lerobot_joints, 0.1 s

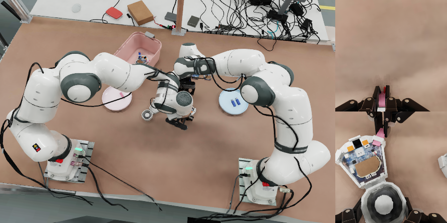R joints 30 48 14 -87 7 114 -144, 410 -76 13, -45 -1 -89, -1 100 0, 66. L joints -40 43 -29 -103 44 142 102, 273 -85 25, 15 -5 -99, 33 94 0, 14. Camera -184 -28 1122, 41 3 -91, 10 -99 2
{"right_j1.pos": 30.2, "right_j2.pos": 48.4, "right_j3.pos": 13.9, "right_j4.pos": -87.4, "right_j5.pos": 6.7, "right_j6.pos": 114.1, "right_j7.pos": -143.9, "right_grip.pos": 74, "left_j1.pos": -40.0, "left_j2.pos": 43.0, "left_j3.pos": -28.7, "left_j4.pos": -103.4, "left_j5.pos": 43.7, "left_j6.pos": 141.5, "left_j7.pos": 102.5, "left_grip.pos": 16}

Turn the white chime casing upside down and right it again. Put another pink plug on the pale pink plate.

{"right_j1.pos": 30.0, "right_j2.pos": 48.1, "right_j3.pos": 14.1, "right_j4.pos": -87.8, "right_j5.pos": 6.9, "right_j6.pos": 114.4, "right_j7.pos": -144.0, "right_grip.pos": 30, "left_j1.pos": -40.3, "left_j2.pos": 40.3, "left_j3.pos": -29.2, "left_j4.pos": -108.3, "left_j5.pos": 44.8, "left_j6.pos": 143.0, "left_j7.pos": 99.1, "left_grip.pos": 0}
